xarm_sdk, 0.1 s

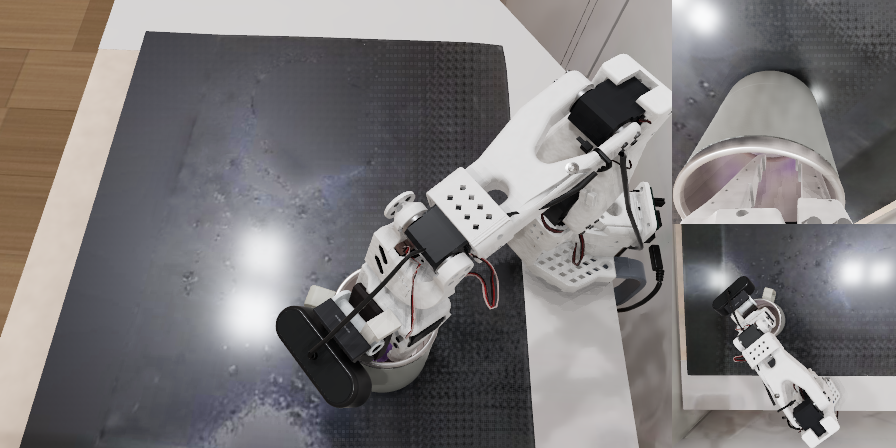R 156 131 64, 15 11 -98, -62 79 0, 21. Camera 175 272 558, 6 -45 -89, -100 -8 -3
arm.set_servo_cartesian([155.6, 130.8, 63.7, -179.8, 11.0, -141.8])
arm.set_gripper_position(154)

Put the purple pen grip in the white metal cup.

arm.set_servo_cartesian([154.8, 130.0, 70.1, -179.8, 9.9, -141.8])
arm.set_gripper_position(155)
